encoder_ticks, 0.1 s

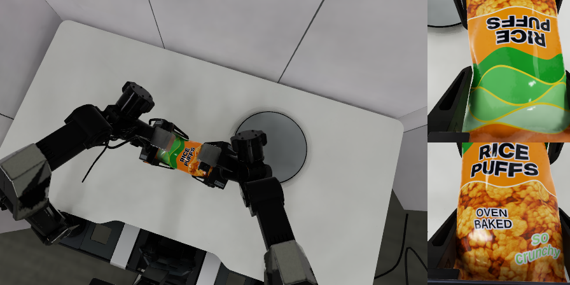R joints 31 115 -96 38 41 -44, 312 -22 133, 1 78 -63, 100 -3 -2, 85. L joints -28 115 -99 48 -44 55, 311 47 138, -4 -77 -64, -100 5 0, 83. Camera 236 -80 844, 18 6 -98, 33 -95 0
2405,3358,955,2479,2517,1548,85,1731,3351,918,2590,1549,2679,83

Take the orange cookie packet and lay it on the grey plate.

2405,3358,955,2479,2517,1547,81,1731,3351,918,2590,1549,2679,81
